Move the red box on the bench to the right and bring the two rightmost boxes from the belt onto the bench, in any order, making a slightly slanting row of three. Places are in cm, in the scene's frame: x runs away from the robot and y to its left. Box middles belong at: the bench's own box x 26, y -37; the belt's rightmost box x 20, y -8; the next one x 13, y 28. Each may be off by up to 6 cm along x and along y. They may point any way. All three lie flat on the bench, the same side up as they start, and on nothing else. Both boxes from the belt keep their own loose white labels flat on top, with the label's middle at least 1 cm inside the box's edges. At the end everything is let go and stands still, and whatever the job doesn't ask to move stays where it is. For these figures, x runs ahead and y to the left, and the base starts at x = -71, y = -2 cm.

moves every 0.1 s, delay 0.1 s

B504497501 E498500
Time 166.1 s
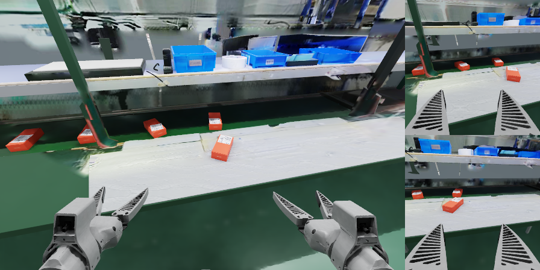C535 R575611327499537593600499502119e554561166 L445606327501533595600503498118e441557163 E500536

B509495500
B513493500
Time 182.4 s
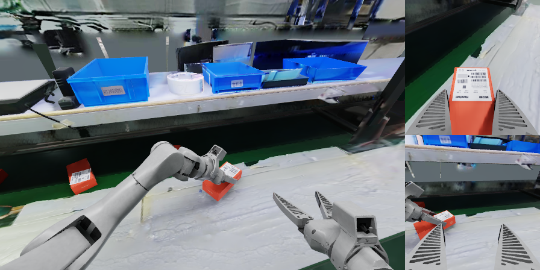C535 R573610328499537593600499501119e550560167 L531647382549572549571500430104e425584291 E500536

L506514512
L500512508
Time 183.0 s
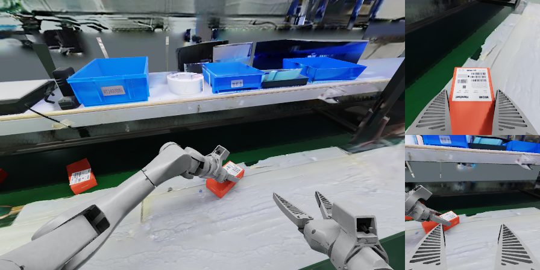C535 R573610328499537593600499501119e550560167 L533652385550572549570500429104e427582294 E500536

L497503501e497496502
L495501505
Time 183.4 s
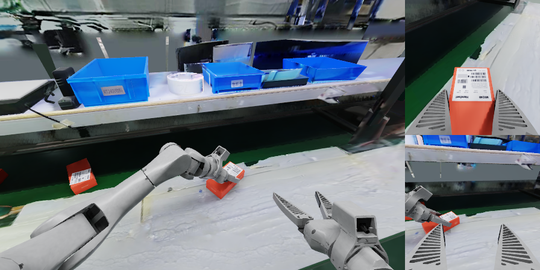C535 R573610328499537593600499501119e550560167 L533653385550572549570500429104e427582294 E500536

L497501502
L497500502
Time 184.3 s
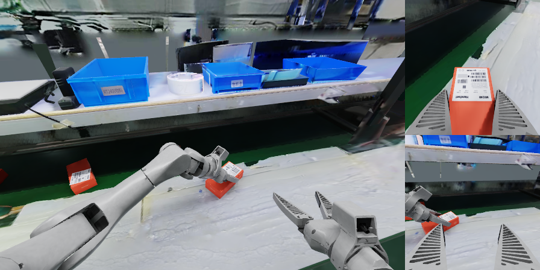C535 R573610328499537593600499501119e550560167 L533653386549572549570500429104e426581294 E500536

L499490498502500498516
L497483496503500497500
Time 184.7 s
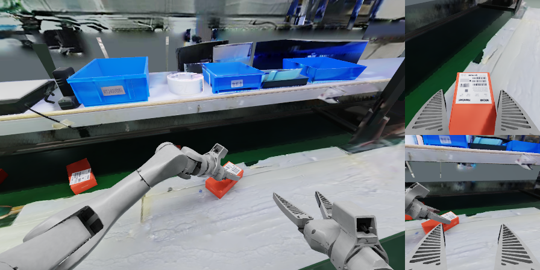C535 R573610328499537593600499501119e550560167 L531645387551567554572501430118e422582291 E500536

L466484504502491497500
L454501512499487499500
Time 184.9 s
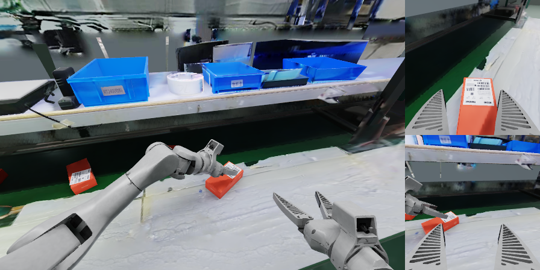C535 R573610328499537593600499501119e550560167 L524639389550564559576501435118e419584287 E500536

L450508516497485500500
L450510517497484501500
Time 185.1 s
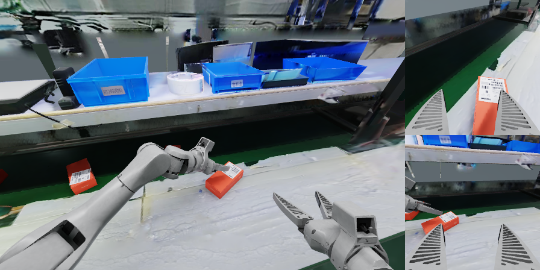C535 R573610328499537593600499501119e550560167 L513639394543564564583501444118e417585284 E500536

L451509517497484501500
L452509517497484500500
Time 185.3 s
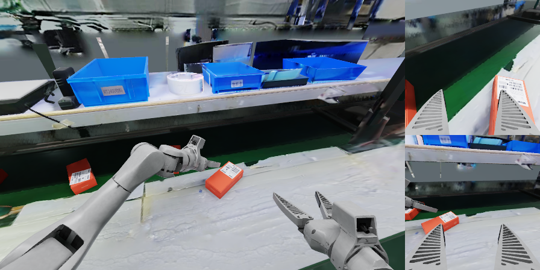C535 R573610328499537593600499501119e550560167 L502640399534565568589501455118e417587282 E500536

L452509518497484500500
L452510518497485500500e501502497
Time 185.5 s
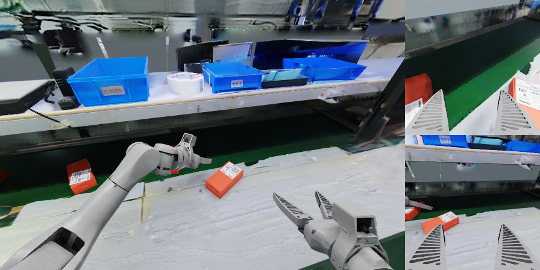C535 R573610328499537593600499501119e550560167 L491640404525565571594501466118e418588281 E500536

L452509518498485500500e501500500
L450505522499484500500
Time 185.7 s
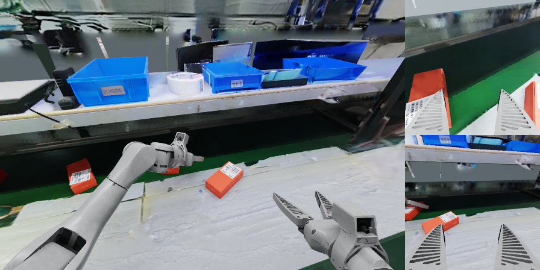C535 R573610328499537593600499501119e550560167 L481642408517566573597501476118e418588280 E500536

L455504521498485499500
L460504519498486499500
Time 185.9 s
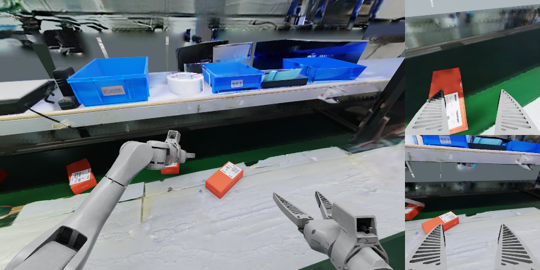C535 R573610328499537593600499501119e550560167 L470643412509567574599501488118e419589281 E500536

L467503516499489500500
L473503513499491500500
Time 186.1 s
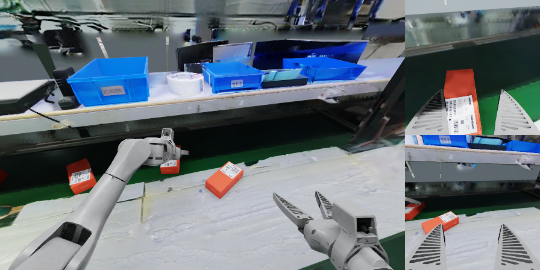C535 R573610328499537593600499501119e550560167 L463643416503567574600500496118e420588282 E500536

L480502509499493500500
L488501506500495500500
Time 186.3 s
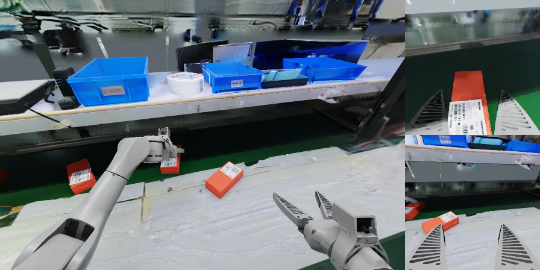C535 R573610328499537593600499501119e550560167 L459643418498568574600501502118e421588283 E500536

L495501503
L499502500
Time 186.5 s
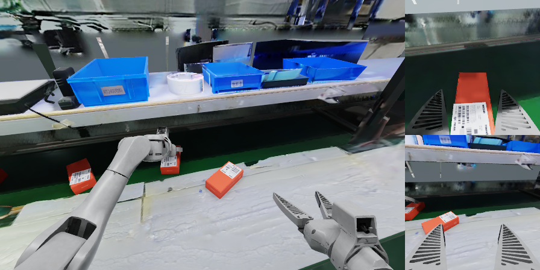C535 R573610328499537593600499501119e550560167 L457643419497567574600501504118e422588284 E500536

hold
hold
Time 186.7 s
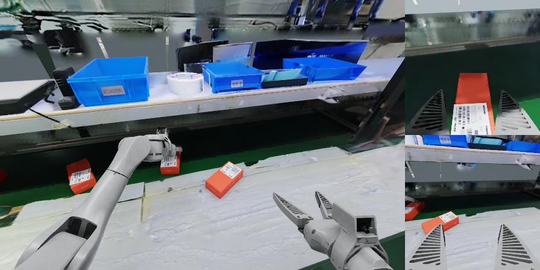C535 R573610328499537593600499501119e550560167 L457644419497567574600501504118e422588284 E500536

L500502499
L500502499
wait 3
L500509504498501499500
L500517509496501499500
L500519515495500500500
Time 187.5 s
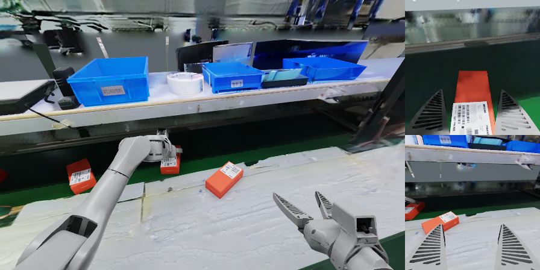C535 R573610328499537593600499501119e550560167 L457648420498570571600500503118e422587286 E500536

L501520518495500500500
L503515516496501499500
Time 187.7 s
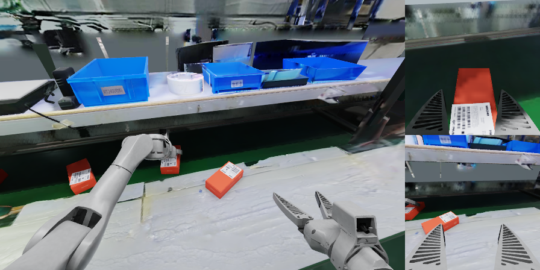C535 R573610328499537593600499501119e550560167 L457653423497573568600501503118e424584290 E500536

L501509513497500499500
L501503508499500500460
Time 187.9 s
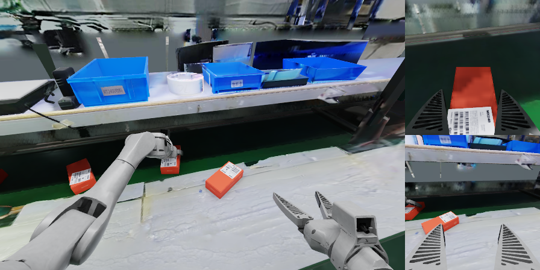C535 R573610328499537593600499501119e550560167 L457656425498575566600500503118e425581294 E500536

L502499505500500500460
L501498501501500500460
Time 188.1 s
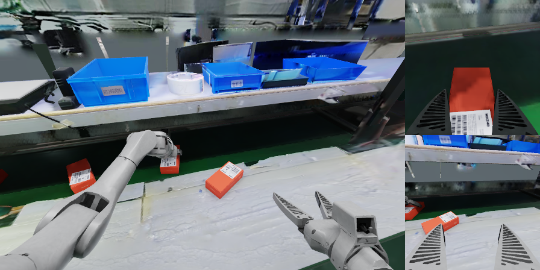C535 R573610328499537593600499501119e550560167 L457656426498575566600500503103e425581295 E500536

L501498501501500500460
L501498501500500500460
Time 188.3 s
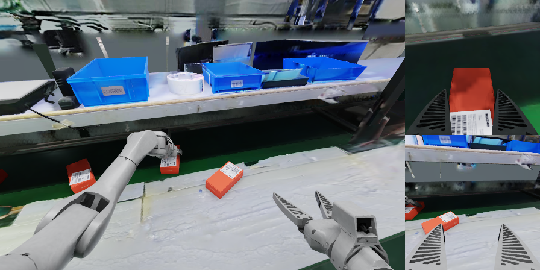C535 R573610328499537593600499501119e550560167 L457656426498574567600500503103e426581295 E500536

L500497501
L500489498
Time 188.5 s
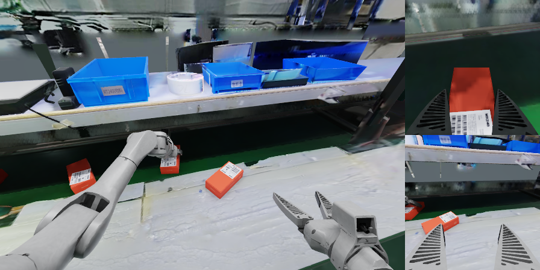C535 R573610328499537593600499501119e550560167 L457656426497575566600501503103e426581295 E500536

L501481496
L502481496
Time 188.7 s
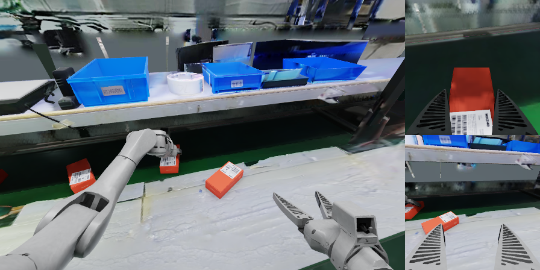C535 R573610328499537593600499501119e550560167 L457652425497575566600501504103e425581294 E500536

L502485496
L503491498
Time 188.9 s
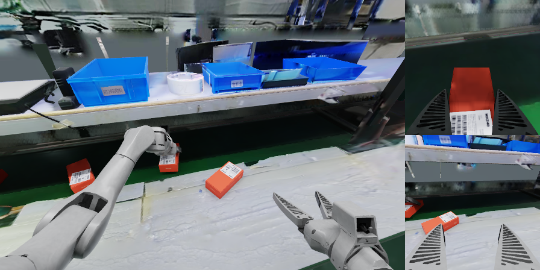C535 R573610328499537593600499501119e550560167 L457650424497575566600501504103e425581294 E500536

L503496500
L502498500
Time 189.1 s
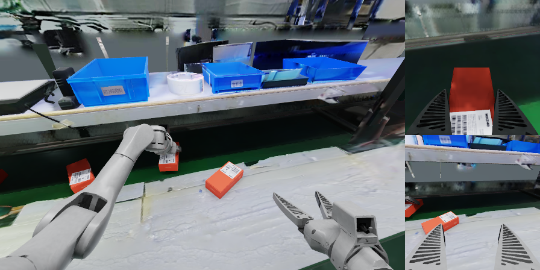C535 R573610328499537593600499501119e550560167 L457649424497575566600501503103e425581294 E500536

L502498500
L502498500
L502498500
hold
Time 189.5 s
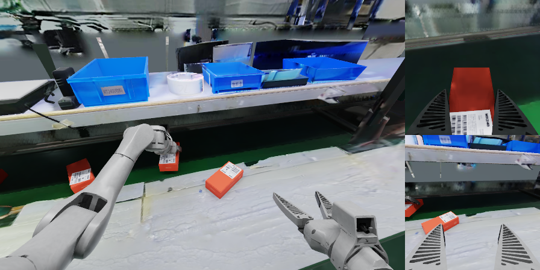C535 R573610328499537593600499501119e550560167 L457649424497575566600501503103e425581294 E500536

hold
hold
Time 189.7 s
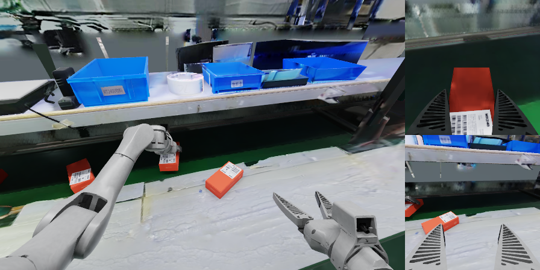C535 R573610328499537593600499501119e550560167 L458648424498575567600500503103e425582293 E500536

hold
L500498491500503500490
L501496481500506500490
L500496465500510500490
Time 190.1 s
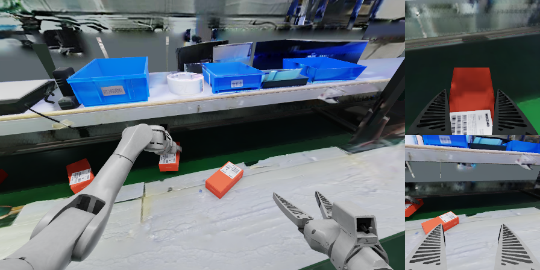C535 R573610328499537593600499501119e550560167 L458647421500574567600500499103e422583291 E500536

L501495453500513500490
L499499443500516501490
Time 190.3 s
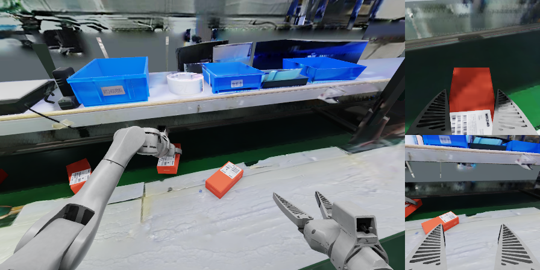C535 R573610328499537593600499501119e550560167 L459645412507574567600499490103e416584284 E500536

L499501438500517501490e448490455
L498505436500517501490e446479454
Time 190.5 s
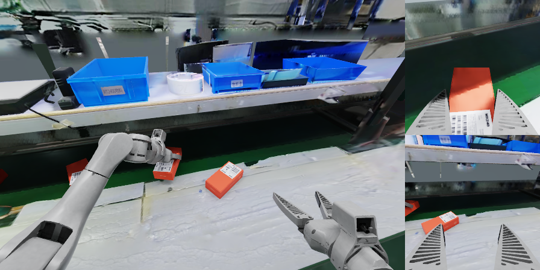C535 R573610328499537593600499501119e550560167 L461644400516574566598498478103e407583275 E500536

L495505438500517502490
L496506440500516502490
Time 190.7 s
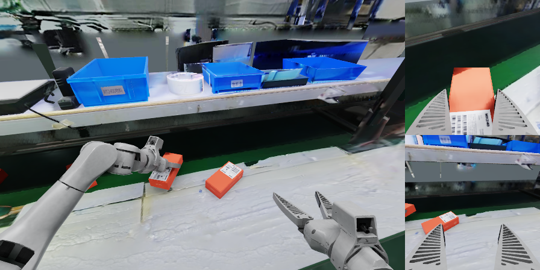C535 R573610328499537593600499501119e550560167 L460644388523573564594499466103e397579266 E500536

L499507442500516501490
L498515454499512501490
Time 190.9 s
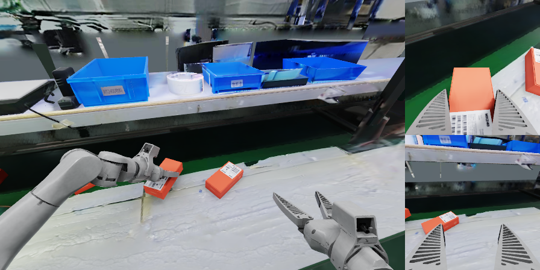C535 R573610328499537593600499501119e550560167 L461644377531573561590499456103e390573259 E500536

L497522466499508502490
L498520482500504501490
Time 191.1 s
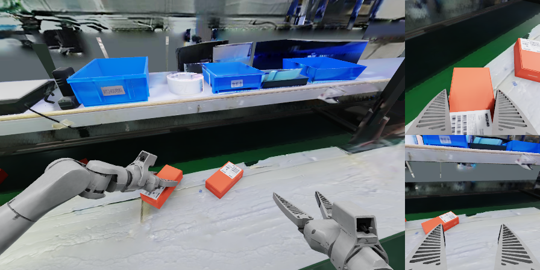C535 R573610328499537593600499501119e550560167 L460648370533574559587500451103e387569254 E500536

L500516493
L500512498
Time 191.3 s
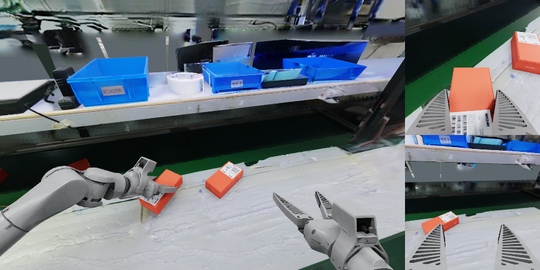C535 R573610328499537593600499501119e550560167 L460651368534574559586500449103e386568252 E500536

L498507500
L499504501
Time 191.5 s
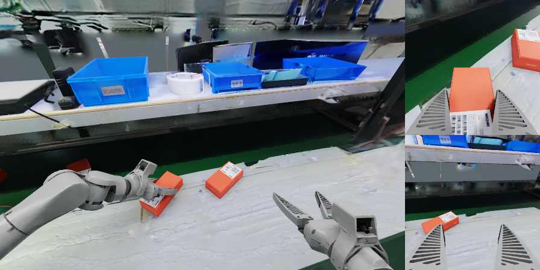C535 R573610328499537593600499501119e550560167 L460653368534574559586500450103e386569252 E500536

L499502501
hold
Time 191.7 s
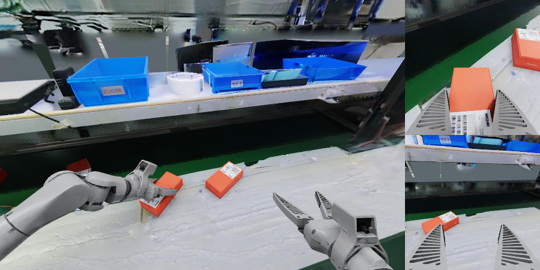C535 R573610328499537593600499501119e550560167 L460653368534574559586500450103e386569252 E500536

hold
hold
hold
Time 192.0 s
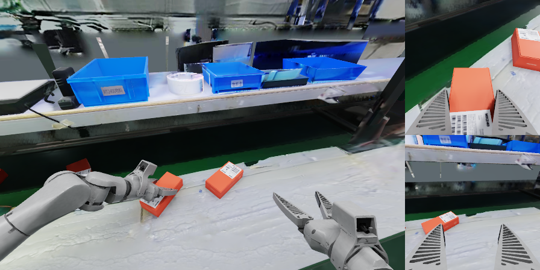C535 R573610328499537593600499501119e550560167 L460653368534574558586500450103e386569252 E500536

hold
hold
L500500500500501500517
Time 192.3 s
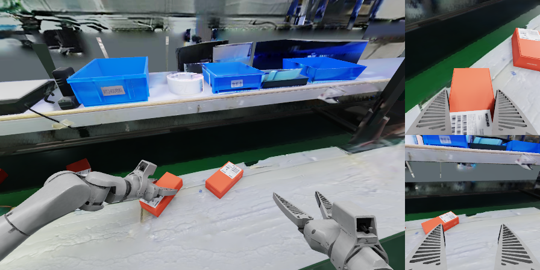C535 R573610328499537593600499501119e550560167 L460653368534574559586500450103e386569252 E500536

L500499500500501500517
L498490498502500499517
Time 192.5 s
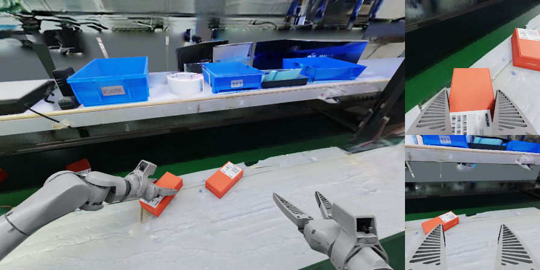C535 R573610328499537593600499501119e550560167 L460653369534573559586500449115e386568252 E500536

L497481496504500498505
L490475491505498497500
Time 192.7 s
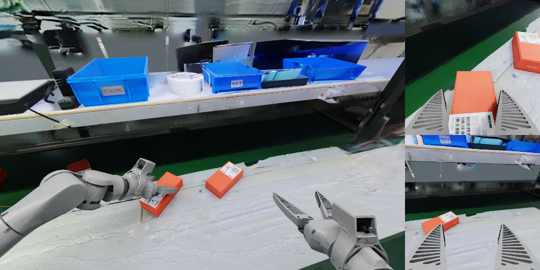C535 R573610328499537593600499501119e550560167 L459648370535571562586501450118e385567249 E500536

L481471490505495496500
L464488494502489498500
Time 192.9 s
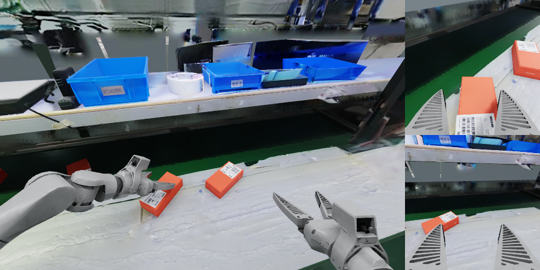C535 R573610328499537593600499501119e550560167 L454640370534566567588502453118e383564244 E500536

L451506499499484499500
L445509505498482499500
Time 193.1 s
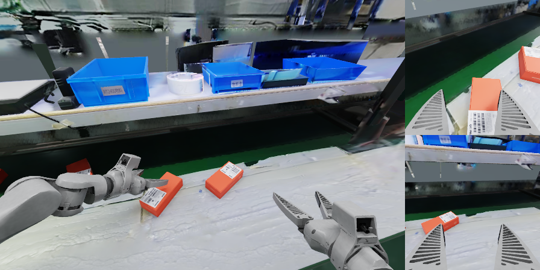C535 R573610328499537593600499501119e550560167 L444639371527565571593502463118e383564239 E500536

L442509507497481499500
L442507508498481500500e510518491
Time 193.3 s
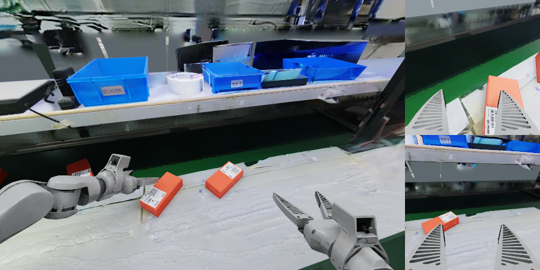C535 R573610328499537593600499501119e550560167 L432640373517566573597501476118e384567236 E500536

L442505510499482500500e511520494
L443504511499482499500
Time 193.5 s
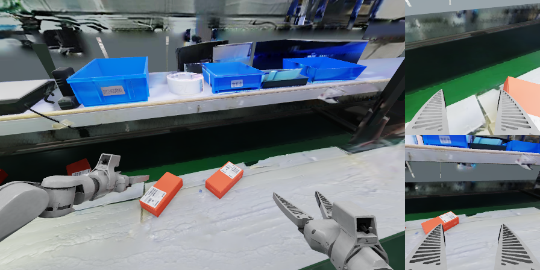C535 R573610328499537593600499501119e550560167 L420641375507567574599501489118e386570235 E500536

L441503512499481499500
L443502512499481499500
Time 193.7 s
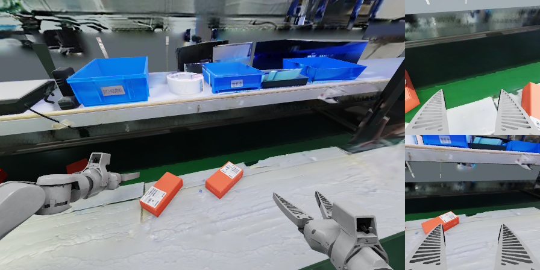C535 R573610328499537593600499501119e550560167 L408642378497567574600501503118e388574235 E500536

L442501513499481500500
L442501513500482500500
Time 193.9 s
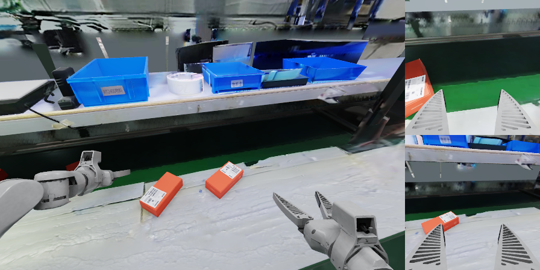C535 R573610328499537593600499501119e550560167 L395642380487568573599501517118e390576238 E500536

L443501513500482499500
L442500513500481499500
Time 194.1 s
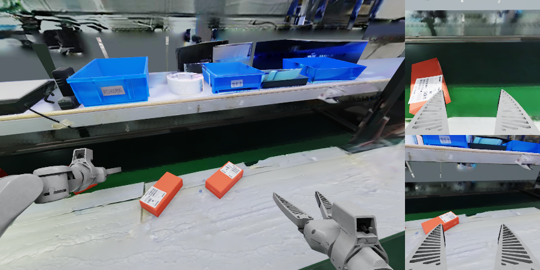C535 R573610328499537593600499501119e550560167 L383643382478568570596501529118e391579241 E500536

L442499515500481499500
L446500515500482499500
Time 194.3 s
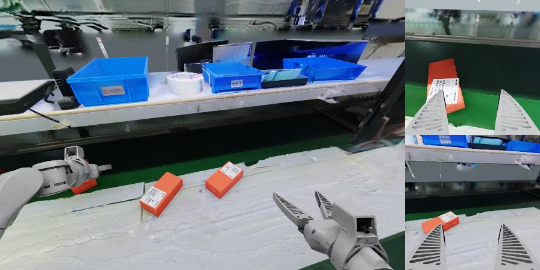C535 R573610328499537593600499501119e550560167 L371643385468568566591501542118e393580246 E500536

L449499514501483500500
L457498512501486500500
